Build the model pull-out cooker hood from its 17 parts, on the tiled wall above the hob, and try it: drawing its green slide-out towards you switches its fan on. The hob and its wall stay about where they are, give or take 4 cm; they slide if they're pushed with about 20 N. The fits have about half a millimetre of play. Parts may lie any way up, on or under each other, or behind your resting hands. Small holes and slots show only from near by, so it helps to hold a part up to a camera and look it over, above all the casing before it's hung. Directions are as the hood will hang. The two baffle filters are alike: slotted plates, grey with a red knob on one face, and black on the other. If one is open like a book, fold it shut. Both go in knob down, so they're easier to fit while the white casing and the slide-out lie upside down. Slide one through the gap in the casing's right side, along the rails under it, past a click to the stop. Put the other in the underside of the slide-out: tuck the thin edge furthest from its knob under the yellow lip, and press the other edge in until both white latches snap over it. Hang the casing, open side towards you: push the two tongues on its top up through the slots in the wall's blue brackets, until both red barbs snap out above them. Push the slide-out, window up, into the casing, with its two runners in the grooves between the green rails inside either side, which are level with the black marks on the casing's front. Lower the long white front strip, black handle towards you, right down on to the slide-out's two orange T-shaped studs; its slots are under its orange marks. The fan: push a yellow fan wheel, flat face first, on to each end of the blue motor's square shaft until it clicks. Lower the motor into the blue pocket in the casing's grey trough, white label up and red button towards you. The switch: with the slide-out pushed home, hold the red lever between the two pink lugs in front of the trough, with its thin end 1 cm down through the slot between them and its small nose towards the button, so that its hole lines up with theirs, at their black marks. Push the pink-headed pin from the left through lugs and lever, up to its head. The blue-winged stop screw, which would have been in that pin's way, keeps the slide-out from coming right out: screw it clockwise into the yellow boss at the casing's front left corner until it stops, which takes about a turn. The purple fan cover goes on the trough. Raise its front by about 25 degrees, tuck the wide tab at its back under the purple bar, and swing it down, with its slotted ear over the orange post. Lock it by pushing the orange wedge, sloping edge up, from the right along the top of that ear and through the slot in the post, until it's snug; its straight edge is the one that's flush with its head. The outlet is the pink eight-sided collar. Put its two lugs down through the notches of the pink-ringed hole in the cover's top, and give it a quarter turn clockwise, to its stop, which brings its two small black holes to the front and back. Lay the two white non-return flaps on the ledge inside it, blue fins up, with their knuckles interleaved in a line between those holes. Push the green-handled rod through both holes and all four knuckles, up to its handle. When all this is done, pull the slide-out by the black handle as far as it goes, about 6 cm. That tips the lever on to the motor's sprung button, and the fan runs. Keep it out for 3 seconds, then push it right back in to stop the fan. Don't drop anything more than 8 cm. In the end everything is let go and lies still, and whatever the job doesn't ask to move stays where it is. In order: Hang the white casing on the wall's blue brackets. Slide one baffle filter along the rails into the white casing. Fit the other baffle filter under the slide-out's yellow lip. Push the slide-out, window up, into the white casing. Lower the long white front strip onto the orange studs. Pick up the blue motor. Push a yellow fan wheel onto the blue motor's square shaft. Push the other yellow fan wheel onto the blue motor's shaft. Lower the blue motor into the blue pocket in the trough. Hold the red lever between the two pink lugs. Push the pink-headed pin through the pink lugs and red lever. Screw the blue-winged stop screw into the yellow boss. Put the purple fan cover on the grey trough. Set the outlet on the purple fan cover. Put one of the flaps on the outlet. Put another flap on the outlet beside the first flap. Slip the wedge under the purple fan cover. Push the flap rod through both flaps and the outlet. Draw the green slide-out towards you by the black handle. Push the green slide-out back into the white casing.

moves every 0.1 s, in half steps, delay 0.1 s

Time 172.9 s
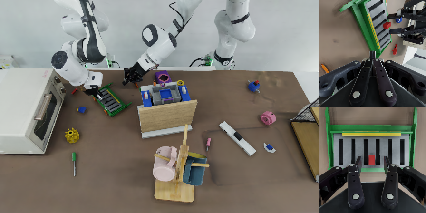C554 R431711412524595519567498425045e400582498 L455701432429568484434427481000e572593491

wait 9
R500506500
R500510498
R500514498
R500516496
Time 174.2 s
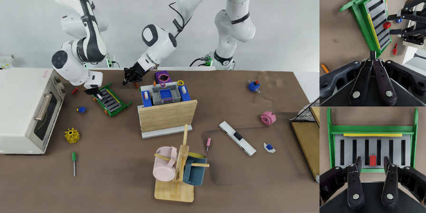C554 R431711413524595520567499426045e400582498 L455701432429568484434427481000e572593491

R500518494
R500520492
R500516490
R500514490
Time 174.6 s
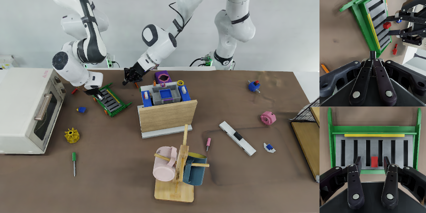C554 R430713414524595521567500425045e401582497 L455701432429568484434427481000e572593491

R502510488
R502510488
R502508488
R502508488
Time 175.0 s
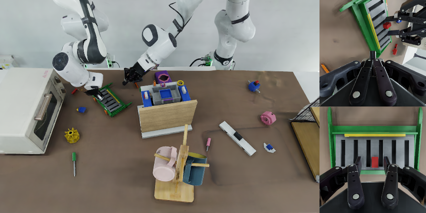C554 R430713413523595521567500425045e401582497 L455701432429568484434427481000e572593491

R502508490
R502506494
R502504496
hold
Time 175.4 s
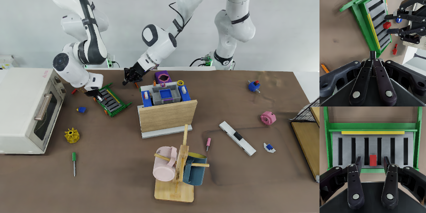C554 R430714412523595520566500425045e401582496 L455701432429568484434427481000e572593491

hold
hold
hold
hold
